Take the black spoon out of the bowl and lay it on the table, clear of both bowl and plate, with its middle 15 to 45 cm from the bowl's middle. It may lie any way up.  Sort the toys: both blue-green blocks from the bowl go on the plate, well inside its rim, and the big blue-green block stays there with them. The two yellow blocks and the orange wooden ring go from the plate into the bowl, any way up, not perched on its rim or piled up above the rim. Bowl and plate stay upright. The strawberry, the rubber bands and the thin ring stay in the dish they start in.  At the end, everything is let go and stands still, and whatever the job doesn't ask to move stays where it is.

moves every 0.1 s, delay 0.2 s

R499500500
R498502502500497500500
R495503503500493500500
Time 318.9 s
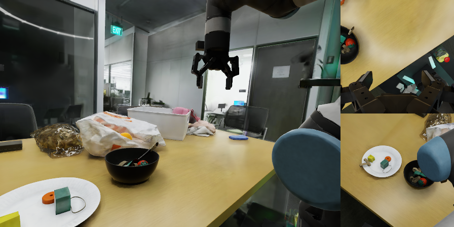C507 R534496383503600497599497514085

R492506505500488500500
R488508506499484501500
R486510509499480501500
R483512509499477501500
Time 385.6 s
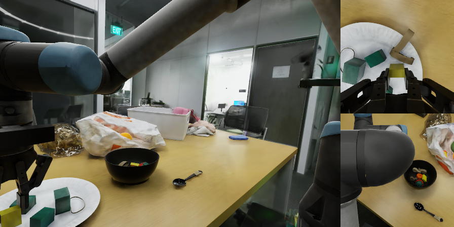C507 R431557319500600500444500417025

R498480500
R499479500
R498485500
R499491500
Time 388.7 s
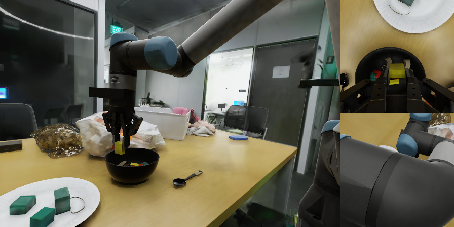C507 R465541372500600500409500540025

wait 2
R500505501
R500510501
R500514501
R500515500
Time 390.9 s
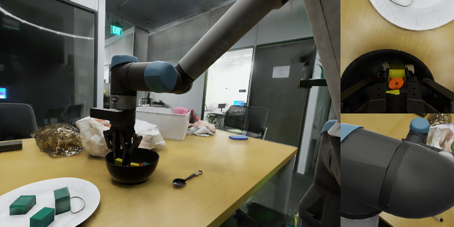C507 R465555373499600500409499541031

R500496500
R500491500
R500494500
R499499500
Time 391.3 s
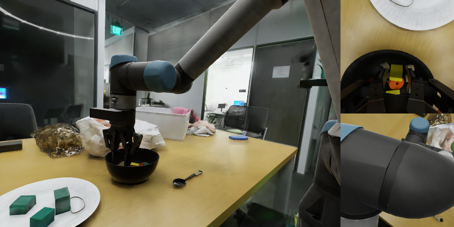C507 R466554373500600500409500541038

R500497502500500500540
R501492502500500500540
R503488504500500500540
R504487504500500501533
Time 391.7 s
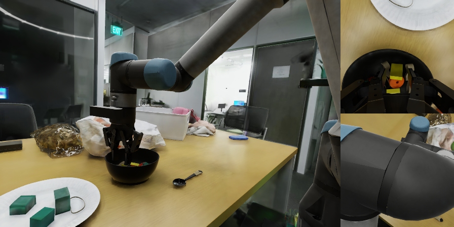C507 R466553373501600500409501541052

R505486506500500501521
R505486506500500500508
R505488506
R505488507
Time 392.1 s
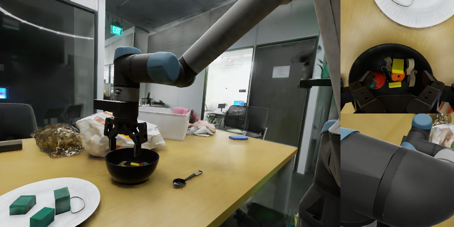C507 R468548375500600500409500541085

R504491505
R502495503
R500498501
hold
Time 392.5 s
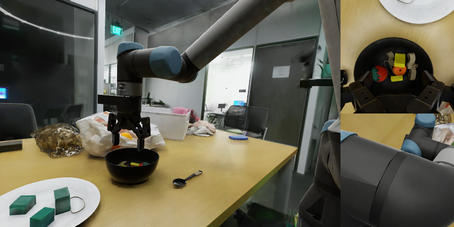C507 R469546376501600500409501541085

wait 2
R497489497
R492465486
R488435471
R489415460
R495416458
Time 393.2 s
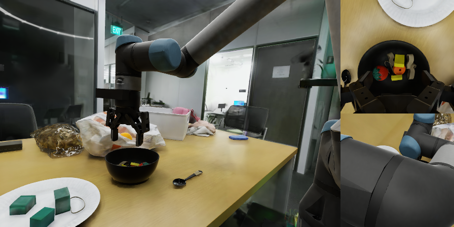C507 R467531370501600500409501541085

R499439468
R501470484
R500492496
hold
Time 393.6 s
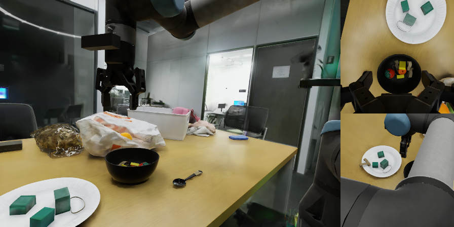C507 R466512360501600500409501541085

hold
hold
hold
hold
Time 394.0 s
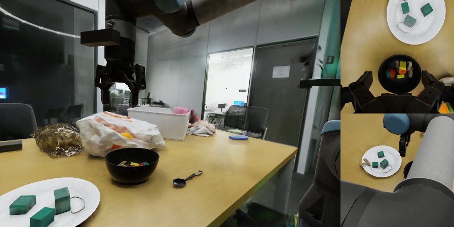C507 R466512360501600500409501541085

hold
hold
hold
hold
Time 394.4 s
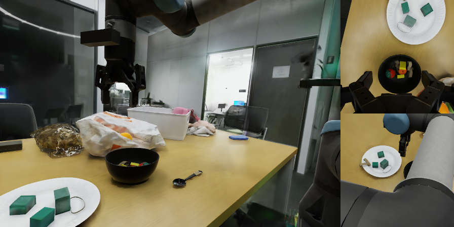C507 R466512360500600500409500541085

hold
hold
hold
hold
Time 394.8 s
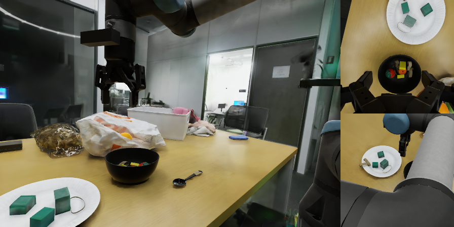C507 R466512360500600500409500541085

done
